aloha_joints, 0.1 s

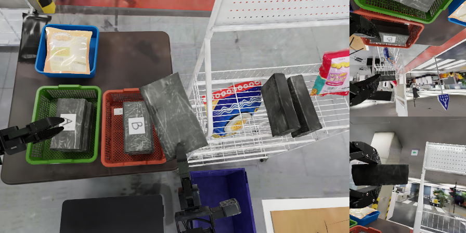R joints 59 -24 -7 -126 -101 -6 40, 295 -295 244, 97 16 20, 22 -15 -96, 48. L joints -9 57 -39 -110 125 25 2, 399 59 150, 42 -83 -35, 4 -37 93, 78. Camera 171 -218 867, 32 -10 -94, -5 -99 9
[-0.162, 1.000, -0.676, -1.916, 2.180, 0.430, 0.029, 0.78, 1.036, -0.417, -0.128, -2.204, -1.764, -0.101, 0.694, 0.48]

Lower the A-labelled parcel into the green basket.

[-0.125, 0.999, -0.665, -1.989, 2.191, 0.370, 0.051, 0.80, 0.982, -0.400, -0.067, -2.204, -1.673, -0.128, 0.630, 0.02]
